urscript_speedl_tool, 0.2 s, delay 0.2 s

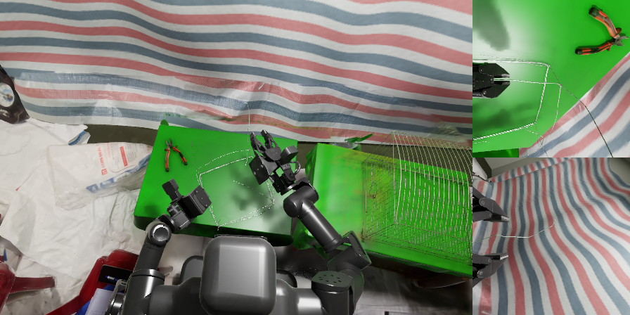R 92 1042 592, -43 -8 90, 84 34 43, 45. L -139 1259 427, 30 68 67, 78 -58 24, 4. Camera 1340, 1 90 43, 100 -1 0

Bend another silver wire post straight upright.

speedl(in_tool([-0.004, 0.001, 0.066, -0.05, -0.65, 0.01]), a=5) # right
rq_move(145) # right
speedl(in_tool([0.000, 0.000, 0.000, 0.00, 0.00, 0.00]), a=5) # left
rq_move(255) # left
